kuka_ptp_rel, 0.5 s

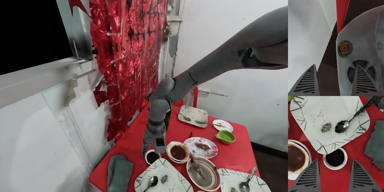R joints 62 -13 -137 -103 -1 18 44, 404 -23 55, 0 0 -100, -15 99 0, 101. L joints 97 6 0 -103 0 45 0, 89 276 -303, 18 5 -98, -7 -100 -6, 119. Base. Camera 46 27 648, 84 0 -54, 0 -100 0

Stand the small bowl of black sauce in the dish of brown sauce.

R: PTP_REL {A1 -1.48, A2 2.60, A3 -0.27, A4 4.10, A5 -11.39, A6 11.33, A7 -5.39}
R: GRIP(100.5)
